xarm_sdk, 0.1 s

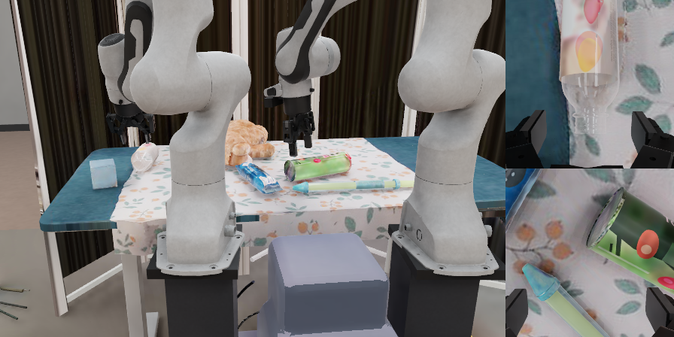R 366 9 108, -2 -10 -99, 85 -52 4, 85. L 459 503 118, 42 0 -91, 0 -100 0, 63. Camera -906 119 458, 95 2 -30, 2 -100 -1
right.set_servo_cartesian([365.7, 8.6, 108.1, 177.8, 5.6, 58.3])
right.set_gripper_position(849)
left.set_servo_cartesian([459.0, 502.7, 118.4, -179.9, -25.0, 0.0])
left.set_gripper_position(630)

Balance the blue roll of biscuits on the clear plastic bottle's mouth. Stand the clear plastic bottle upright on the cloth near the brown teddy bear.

right.set_servo_cartesian([369.7, 91.0, 108.4, 179.9, 2.7, 35.4])
right.set_gripper_position(850)
left.set_servo_cartesian([458.9, 502.7, 118.3, -179.9, -25.0, 0.0])
left.set_gripper_position(633)
